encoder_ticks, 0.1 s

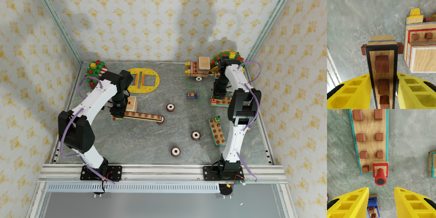R joints -2 123 108 -75 0 97, 415 -311 93, -1 0 -100, -99 14 1, 35. L joints -18 97 86 -85 -3 -107, 262 210 159, -6 9 -99, 99 -8 -7, 31. Camera -165 3 954, 49 -1 -87, 0 -100 1
2030,3447,3275,1194,2050,3149,35,1840,3146,3027,1081,2010,831,31

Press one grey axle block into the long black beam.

2030,3447,3275,1194,2050,3149,34,1898,3051,2976,1072,1980,902,0
